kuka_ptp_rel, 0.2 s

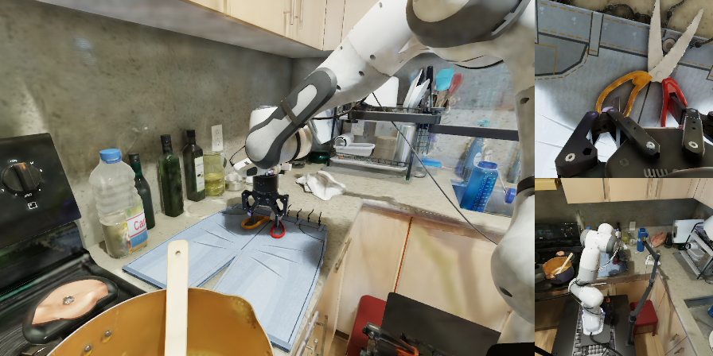R joints -43 23 21 -115 -13 136 -119, 558 -232 27, 0 0 -100, -97 -25 0, 72. Camera 201 372 432, 47 -81 -34, -86 -51 1

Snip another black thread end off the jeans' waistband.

PTP_REL {A1 -0.08, A2 -0.16, A3 0.00, A4 0.07, A5 0.12, A6 -0.22, A7 -0.13}
GRIP(54.0)
